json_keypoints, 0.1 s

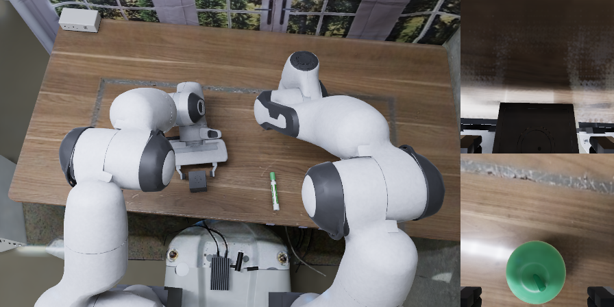R 600 -166 112, 0 0 -100, 14 -99 0, 78. L 408 106 32, -88 -13 -45, 14 -99 -1, 78. Camera 61 -1 1163, 35 1 -94, 4 -100 1
{"right": {"points": [600.4, -166.0, 231.6, 593.5, -117.5, 111.7, 607.2, -214.3, 111.5]}, "left": {"points": [513.9, 121.1, 86.1, 414.8, 57.5, 32.0, 400.7, 154.4, 32.6]}}

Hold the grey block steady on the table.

{"right": {"points": [599.6, -166.7, 220.7, 592.8, -118.0, 100.8, 606.6, -214.9, 100.6]}, "left": {"points": [506.8, 120.8, 86.4, 408.1, 57.7, 30.9, 395.1, 154.9, 30.3]}}
